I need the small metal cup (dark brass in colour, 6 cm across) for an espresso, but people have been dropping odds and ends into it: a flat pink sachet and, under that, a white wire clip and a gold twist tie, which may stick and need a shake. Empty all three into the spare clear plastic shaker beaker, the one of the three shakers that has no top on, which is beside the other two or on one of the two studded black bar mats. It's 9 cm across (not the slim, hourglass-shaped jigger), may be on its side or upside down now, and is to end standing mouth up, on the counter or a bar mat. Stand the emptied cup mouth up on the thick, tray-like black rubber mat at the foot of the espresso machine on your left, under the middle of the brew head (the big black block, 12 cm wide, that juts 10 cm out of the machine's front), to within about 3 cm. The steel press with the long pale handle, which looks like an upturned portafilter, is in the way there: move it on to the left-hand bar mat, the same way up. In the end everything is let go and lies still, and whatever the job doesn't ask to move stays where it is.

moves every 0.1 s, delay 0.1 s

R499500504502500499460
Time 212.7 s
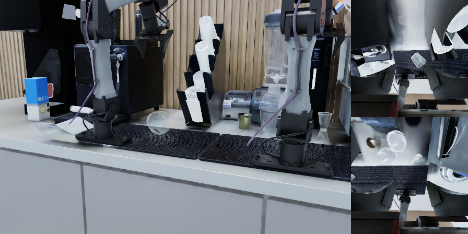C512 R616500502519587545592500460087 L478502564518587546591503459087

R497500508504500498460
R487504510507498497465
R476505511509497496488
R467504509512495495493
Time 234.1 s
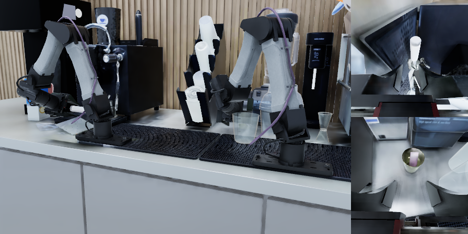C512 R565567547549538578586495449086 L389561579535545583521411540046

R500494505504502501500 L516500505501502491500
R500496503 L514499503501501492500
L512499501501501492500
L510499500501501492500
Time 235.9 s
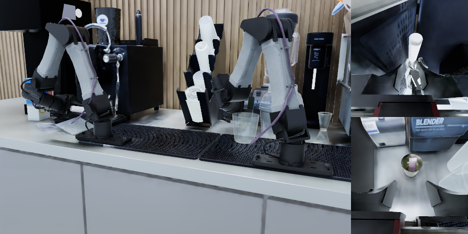C512 R566565549551535578584498446086 L393561581540540582513409538046

R512499523501497501500 L501503521
R509503526501496501500 L502504519500500502500
R505506523500495501500 L502505515
R504506521500495501500 L500505514499499503500
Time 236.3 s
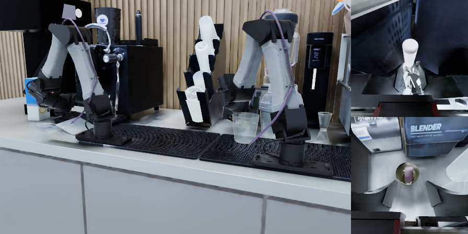C512 R573567554553536577583498444086 L396560587542539582513408537046

R502503519501496501500 L500505511499498503500
R501502517502496500500 L500505510499499504500
R498500512502496500479 L498506507499498504493
R496498508501496500479 L495505506499498505493
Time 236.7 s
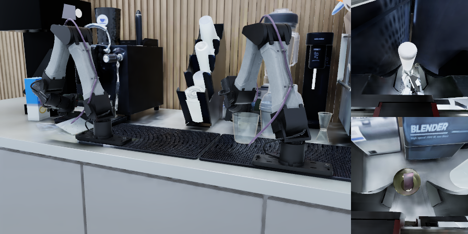C512 R576569558553537576583498444082 L399561590544538581512408537045

R495496506502496501487 L494505504499498504500
R495496506502496501500 L494503504500498504500
R495497505501496501500 L494503504500499504500
R495497504501496501500 L494502504500499505500
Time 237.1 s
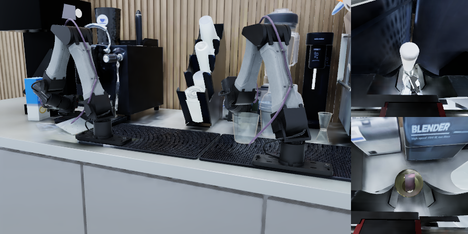C512 R576569559552536577583498444066 L399561590543539581511408538040

R496497504501497500500 L494505504500499505493
R497497503 L495507503500499504494
R498498502501499500460 L496506502500499502462
R499499501500499500460 L497504501500499502465
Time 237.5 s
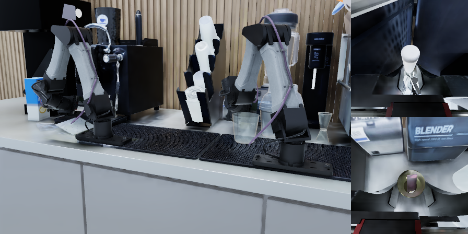C512 R575569560551536578584498446060 L398563591541541581514409538031

R499499500500500500460 L499501500500500501474
R500499500500500500460 L499500500500500500474
R500499500500500500460 L499500500500500500474
L498497500
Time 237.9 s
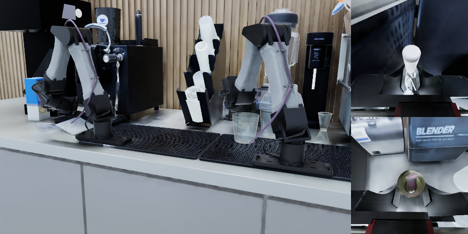C512 R575569560550536579585498447055 L398563591541541581514409539026

L497494499
L497491499
L496489498
L495486498
L496486499
L496486499
L496486499
L496486499
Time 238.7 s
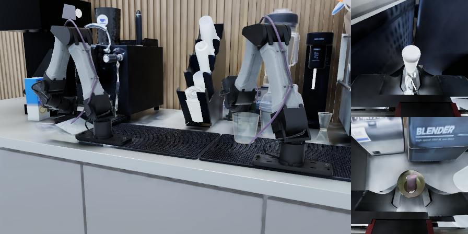C512 R575569560550536579585498447055 L398563591541541581515409539026

L496486499
L496486499
L497487499
L497487500
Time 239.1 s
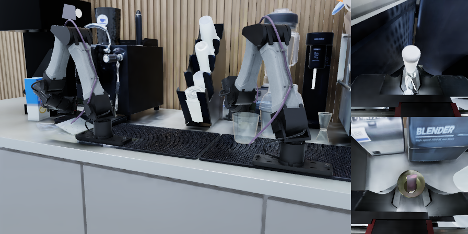C512 R575569560550536579585498447055 L397563590541543580515410540026

L498488500
L498488501503500500490
L500489502504500499490
L502490502503501498490
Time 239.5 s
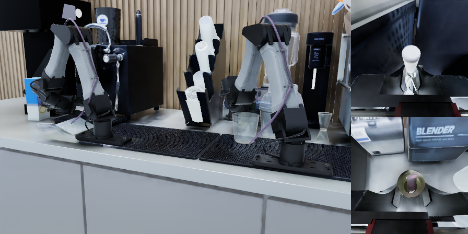C512 R575569560550536579585498447055 L396562590540544581517410541026

L503492502503501497490
L504494502502501497490
L504495501502501497490
L503495501502501497490
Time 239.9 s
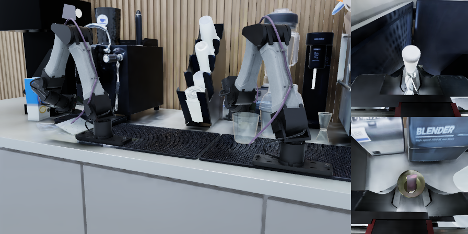C512 R575569560550536579585498447055 L396561590539544581517410540026

L503496501502501498490
L502497501
L501499501
hold
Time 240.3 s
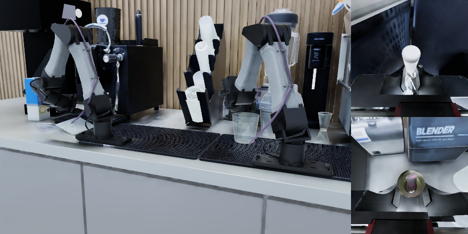C512 R575569560550536579585498447055 L396560590541541581515409539026

hold
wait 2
R502499495497501499490 L503499493499501498490
R505498490493502498490 L507498486497503496490
R499485486495503499490 L504493477498503497490
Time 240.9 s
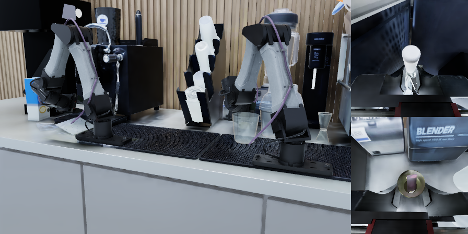C512 R575569560550537578585497447055 L397560590542541581515409539026

R492472484498504500490 L498488470498503498490
R489470486501504501490 L496488471
R484471481502504501490 L501489474500503500490
R481478473500504500490 L508491476501505501490
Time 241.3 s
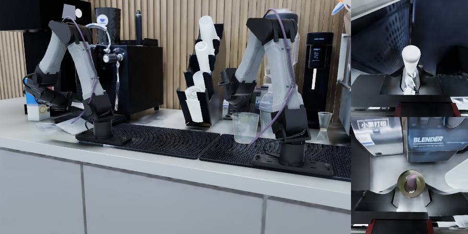C512 R573561557551539577584496446055 L394557584541542581516409539026

R480482464499504500490 L525493477500508500490
R481484460499504500490 L536495478499510499490
R484488456499505499490 L546496477499511498490
R487494452498505498490 L554501474497511496490
